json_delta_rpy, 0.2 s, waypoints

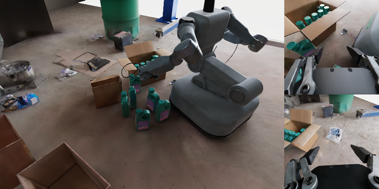R 297 -337 361, 78 20 -59, 25 -97 -1, 101. L 129 363 293, 43 -61 -66, -82 -57 -1, 75. Camera -709 1080 1105, 60 -43 -68, -58 -81 0

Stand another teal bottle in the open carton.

{"left": {"position": {"x": -51.0, "y": 46.9, "z": -7.2}, "rotation": {"roll": -0.4, "pitch": 0.3, "yaw": 9.1}, "grip": 0.75}}
